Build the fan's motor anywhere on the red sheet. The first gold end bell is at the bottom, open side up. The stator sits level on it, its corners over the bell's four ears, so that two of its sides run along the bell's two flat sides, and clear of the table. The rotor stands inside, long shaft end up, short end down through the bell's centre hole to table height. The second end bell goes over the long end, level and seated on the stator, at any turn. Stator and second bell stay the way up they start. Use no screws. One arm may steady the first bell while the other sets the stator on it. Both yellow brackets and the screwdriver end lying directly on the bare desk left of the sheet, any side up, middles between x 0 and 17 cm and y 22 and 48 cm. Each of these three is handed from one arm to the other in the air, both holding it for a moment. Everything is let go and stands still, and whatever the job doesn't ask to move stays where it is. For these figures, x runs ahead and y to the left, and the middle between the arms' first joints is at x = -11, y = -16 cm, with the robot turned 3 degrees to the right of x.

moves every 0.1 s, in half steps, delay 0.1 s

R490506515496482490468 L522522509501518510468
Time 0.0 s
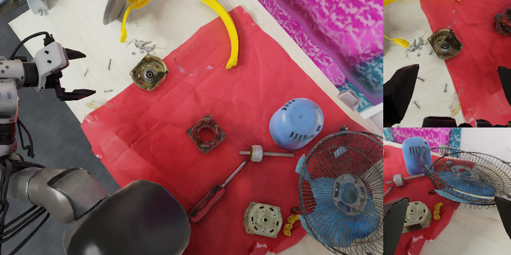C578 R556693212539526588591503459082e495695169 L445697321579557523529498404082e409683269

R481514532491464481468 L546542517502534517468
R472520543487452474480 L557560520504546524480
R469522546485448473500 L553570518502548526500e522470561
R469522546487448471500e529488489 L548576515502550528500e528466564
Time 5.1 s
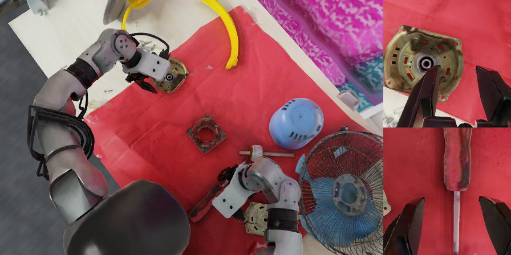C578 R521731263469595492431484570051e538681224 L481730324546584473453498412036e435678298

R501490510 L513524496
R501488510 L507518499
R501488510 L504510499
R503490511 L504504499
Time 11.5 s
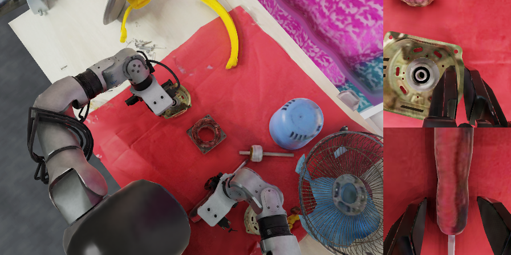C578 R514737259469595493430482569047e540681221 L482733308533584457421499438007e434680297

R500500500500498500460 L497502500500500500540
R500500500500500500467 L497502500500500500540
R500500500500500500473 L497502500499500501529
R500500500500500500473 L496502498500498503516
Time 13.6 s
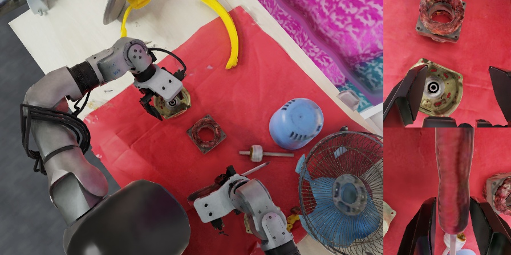C578 R519715266478595523463470588028e546671211 L491714304546573450439486422063e434671298

R569438578527556496490e504474513 L559454449459456500500
R569450572524552496490 L564454451458458499500
R565460565521546496490 L565454449458458499500
R554466554518536496490 L561458453458458499500
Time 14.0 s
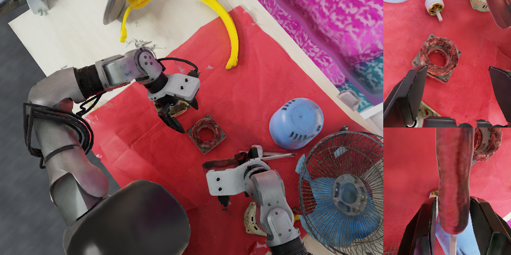C578 R528708277487592538486460591028e546668213 L501708296559563449458470414063e435672299

R547470544516530493490 L551462457460458499500
R533478529511518495490 L561478453466466499500
R522484518509510495490 L571496447470472498500e544562497
R515488510507504496490 L564514451482484501500e548562496
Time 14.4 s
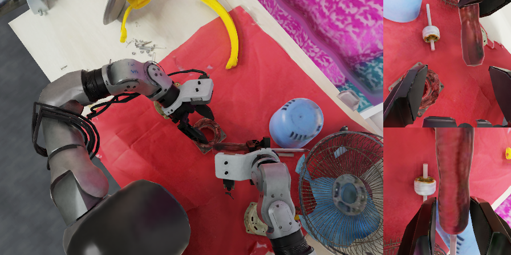C578 R533705282494590544498456590028e546668216 L512703289571552452478453415063e439676299

R511488509507502496490 L548518466492492500500
R511488509507502496490 L530522482
R511490509504502496490 L526520484
R510490507504502496490 L516512493
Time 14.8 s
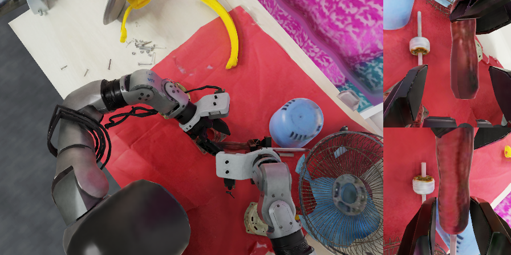C578 R533705283494589545498455589028e546668216 L521706282574549453482447417063e446685299

R511490506504502496490 L507506496
R511490506504504496490
R511490506504502496490
R511490506504502496490
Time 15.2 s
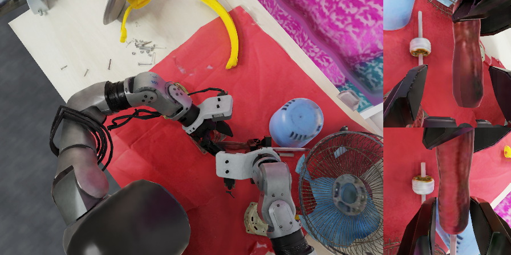C578 R533705283494589545499455589028e546668216 L522707282574549454482448417063e447685298

R511490506504502496490
R511490506504502496490
R511490506504502496490
R511490506504502496490
R511490506504504496490
R511490506504504496490
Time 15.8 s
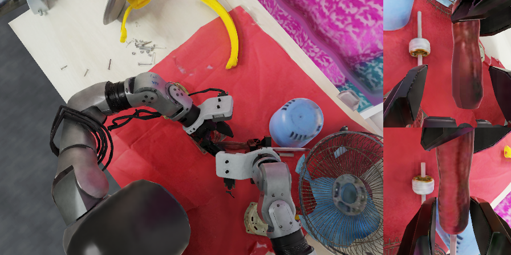C578 R533705283494589545498455589028e546668216 L522707281574549453482448417063e447685298

R510492504
R507492504
R507492504
R507492504
R507492504
R507492504
R507492504
R506494503
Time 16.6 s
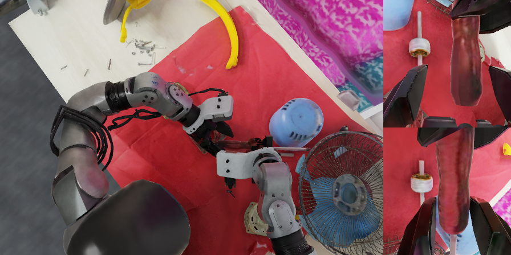C578 R534704283495589546499454589028e546668216 L522707281574549453482448417063e447685298

R504496502
hold
hold
L500500500500500500460
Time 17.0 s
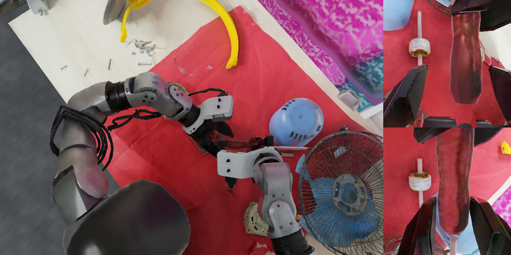C578 R534704283496588546499453589028e546667216 L522707281574549453482448417063e447685298

L500500500500500500460
L500500500500500500460
L500502503501498501468
L498504504501498501471
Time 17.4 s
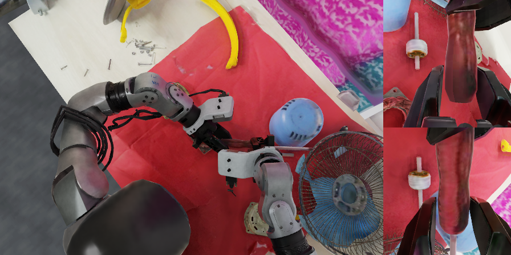C578 R535703283497588547499453588028e546667216 L522707281574548452481447417029e448686298

L498502504501498501471
L498502504501498501471
L498504504
L498504504
L498504504
L498504504
L498502504
L498502504
L498502504
L498504504
L498504504
L498502504
L498502504
L500502503
L498502504
R500500500500498500540 L498502504
R500500500500498500540 L498502504
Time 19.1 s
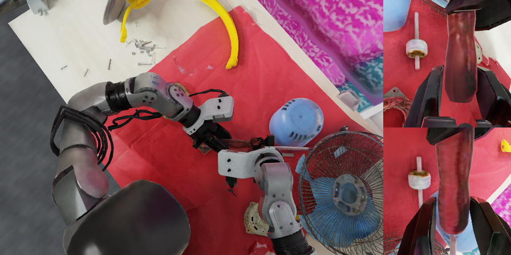C578 R535703283496588547499453588031e546667216 L522707281574548453481447417029e447686298

R501500501500500500540
R504504499500504500528 L500496494
R506504500500504500514 L500496494
R504504499499504501506 L500496497
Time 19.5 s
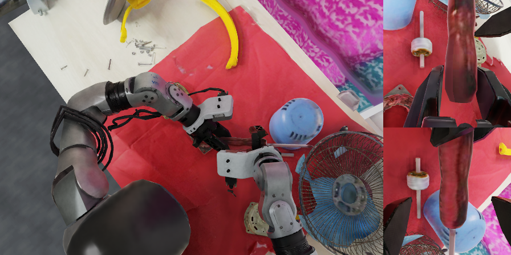C578 R534703284496588547497453588078e546667216 L522708282574550454483448416029e447685298

R504506499 L500498497
R504506499
R504506499
R503486489 L484500498
R503466477 L469502499
R496468482500510511500 L429500501503498500490
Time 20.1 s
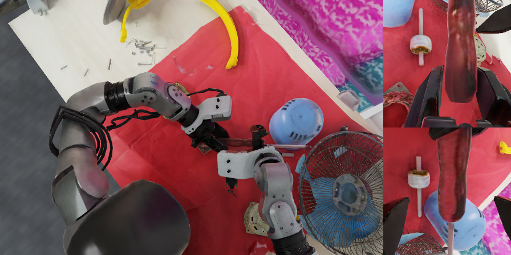C578 R535701283497588547497453588081e546667215 L520709282573550454484447417029e444685298

R488482490498518521500 L401492497504494499490
R480502499495526535500 L376486494507490499490
R480514502493534542500 L374472490509490495490
R479524507492536546500 L378462505512492492490
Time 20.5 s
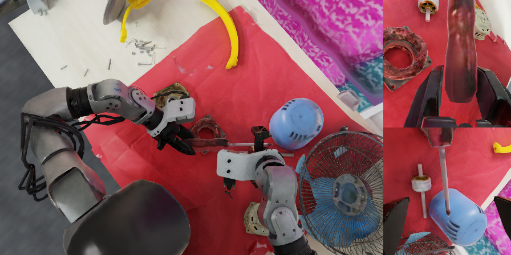C578 R532697281490588547510454588081e546666215 L498713281571556458494446416029e426679291

R481526509492540546500e494520514 L382454527517492486490e407492393
R477532514492540546500e491524517 L383464554527480496490e426504388
R473540515490540545500 L373484558529468513490
R464552517490538545500 L370494563529462522490
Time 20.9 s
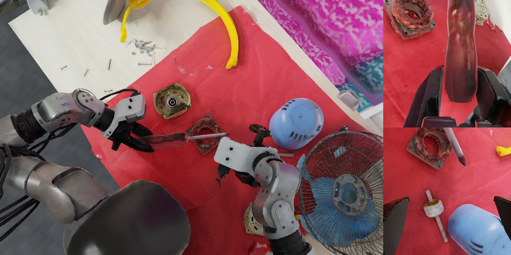C578 R526702284475585547542466584081e544671218 L474708286577558472504452412029e408674271

R466558519492540544500 L368496570528460523490
R464566520492540544500 L366498577525458523490
R463570522490540542500 L362498581523456525490
R464570520491536539500 L359500581522456523490
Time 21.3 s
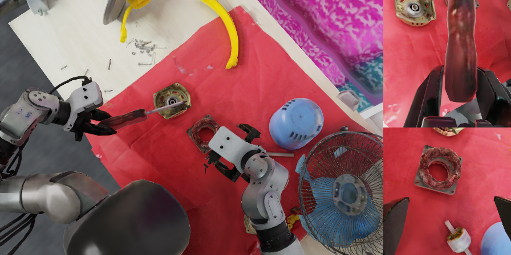C578 R519711287464579550563481575081e540679221 L455708296573568496528465410029e404671259

R468570519491532534500 L357502578521456525490
R477560514494524525500 L365508576521454525490
R481550509494518520500 L372512575519452526490
R491530503497510511500 L393524574521452527490
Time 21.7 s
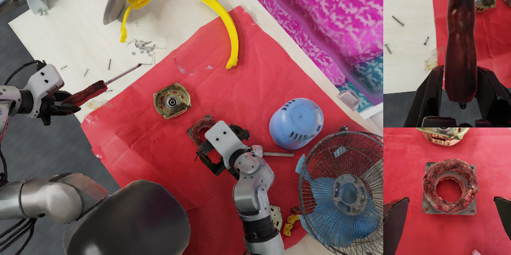C578 R513721291458573553577498564081e534688223 L433708309562575523553481417029e403670255

R493518498497506506500 L409532575521450527490
R496510496 L437550573521450527490
R494510494 L454564571518448527490
R493510493 L477576566516448529490
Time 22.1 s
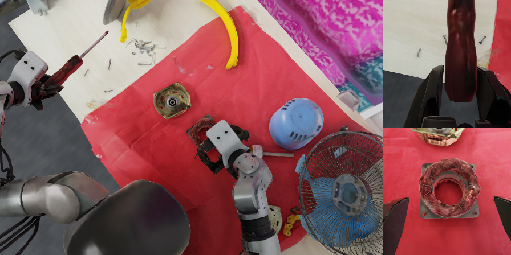C578 R513723292458572555579500561081e533690222 L422714323543576549576499435029e405675257

R492510494 L487584562515448530490
R492510494 L489582546511456529490
R493510493 L487578529506468524490
R493510493 L481562509501482518490
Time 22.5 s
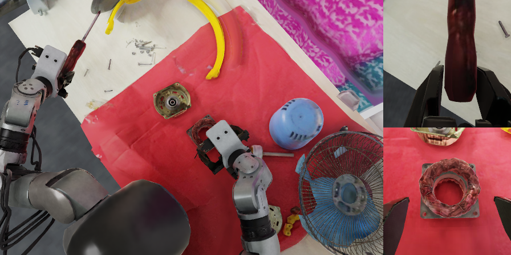C578 R513723292458572555579500561081e533690222 L423728335517573566590515459029e410688263

R493510493 L479548501498490513490
R494510494 L482532498500496508490
R494510494 L489524497500498506490
R493508496 L490514496
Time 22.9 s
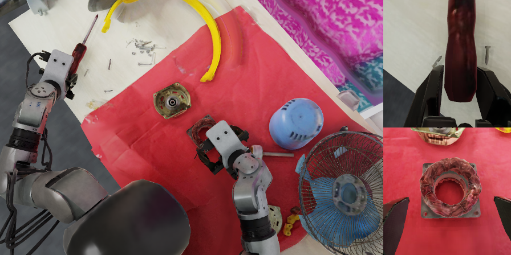C578 R513723291458572555580500561081e533690222 L422734336512574566591518463029e413692263

R493508496 L492506497
R494508494 L490502498
R494508494 L490502498
R494508494 L490502498
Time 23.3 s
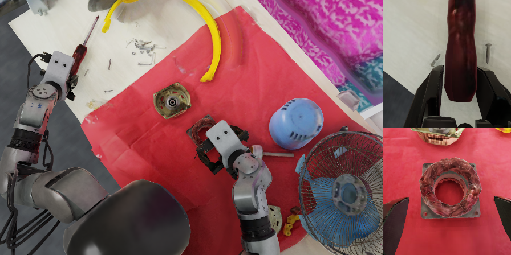C578 R513723291458572555580500561081e533690222 L422735336512574566591518463029e413692263

R496508496 L492500497
R494508494 L492500497
R496508496 L492500497
R496508496 L492500497
R496508496 L492500497
R496508496 L492500497
R494508494 L493500498
R496506496 L496500498
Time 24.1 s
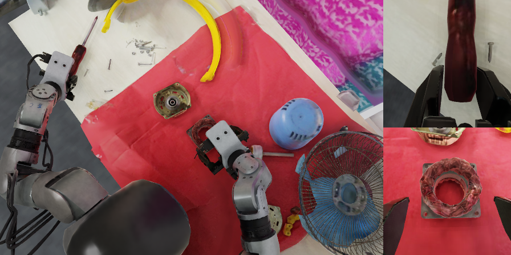C578 R513723291458572555580500561081e533690222 L421735336511574566591519464029e413692263

R496504496
R497504497
R496504498
R496504498
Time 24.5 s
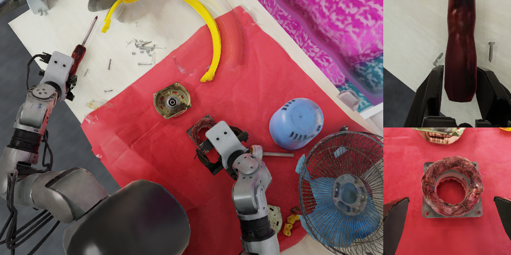C578 R512723291458572554580501561081e533690222 L421735335510574566591520463029e413692263

R497502497
R499502499
hold
R497502497
R497502497
hold
R497502497
L500500500500500500521
L500500500500500500521
L500500500500500500518
hold
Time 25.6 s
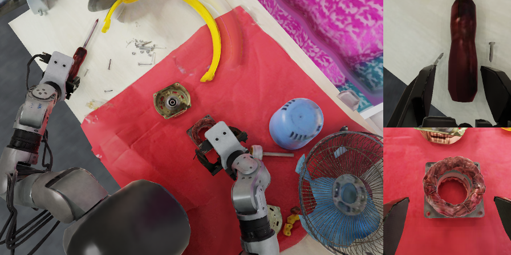C578 R512724291457573554579501561081e533690222 L421735336510574566591520463047e413692263

hold
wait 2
R495522515 L497482491
R491542528 L496462484
R492548530 L514444500502500493500
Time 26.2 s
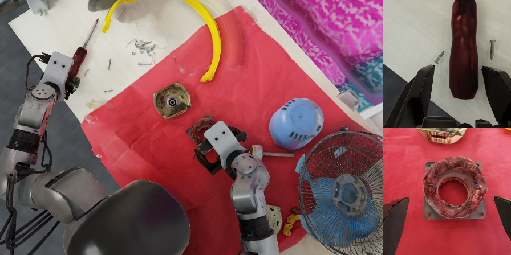C578 R511725292456572554579502561081e532691223 L420734335509575566591521463049e412692263

R498542521 L538440519505500487500
R500528514 L565442548506500480500
R497522511 L583446564508500473500
R498512507 L590450574506498472500
